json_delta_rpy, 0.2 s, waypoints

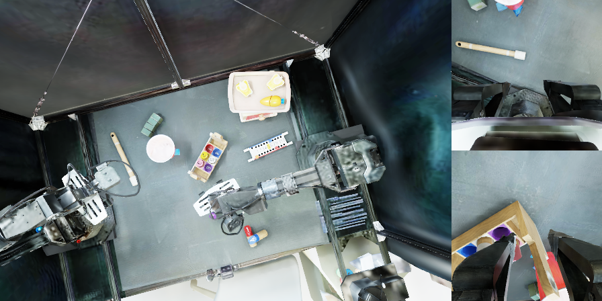R -5 -19 135, 10 21 -97, -30 94 17, 29. L 74 279 252, 4 -9 -100, -92 -39 0, 45. Camera 41 -83 1002, 9 -3 -100, -25 -97 0

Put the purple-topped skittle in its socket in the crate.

{"right": {"position": {"x": -57.4, "y": 11.3, "z": -11.6}, "rotation": {"roll": -6.8, "pitch": 11.9, "yaw": -18.5}}, "left": {"position": {"x": 0.0, "y": 0.2, "z": -0.1}, "rotation": {"roll": -0.1, "pitch": 0.0, "yaw": 0.0}, "grip": 0.76}}
